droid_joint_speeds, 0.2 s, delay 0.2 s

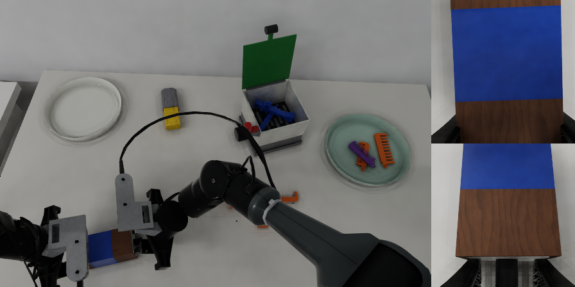R joints 45 137 -105 50 51 -91, 249 188 26, -18 59 -79, 96 28 -1, 36. L joints 13 86 -31 -33 42 114, 214 301 32, 9 -29 -95, -96 -29 0, 52. Camera 89 31 688, 50 4 -86, 7 -100 0

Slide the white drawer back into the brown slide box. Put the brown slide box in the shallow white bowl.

[-0.08, -0.11, 0.12, 0.01, 0.04, -0.06, 0.60, 0.00, 0.01, 0.00, 0.00, -0.01, 0.00, 0.88]
